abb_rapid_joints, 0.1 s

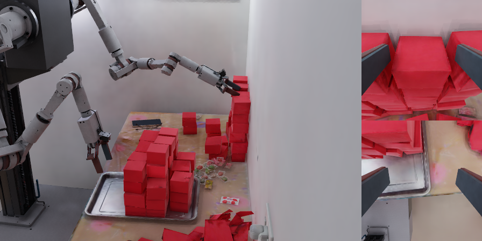R joints 113 -72 -81 -117 21 127 2, 389 -407 208, 25 1 -97, -3 -100 -2, 78. L joints -117 -94 133 -82 31 62 -54, 795 179 282, 88 3 -46, 4 -100 1, 77. Camera 886 -1699 990, -17 90 -41, 98 18 0
T_ROB_R: MoveAbsJ [113.0,-71.8,-80.6,-116.9,21.2,126.8,2.4], vmax, fine, tool0;
T_ROB_R: g_MoveTo 78.2;
T_ROB_L: MoveAbsJ [-116.9,-93.6,133.2,-82.2,31.1,61.8,-54.1], vmax, fine, tool0;
T_ROB_L: g_MoveTo 76.9;

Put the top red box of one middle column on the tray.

T_ROB_L: MoveAbsJ [-116.8,-93.7,133.2,-81.7,31.3,61.7,-54.3], vmax, fine, tool0;
T_ROB_L: g_MoveTo 78.2;
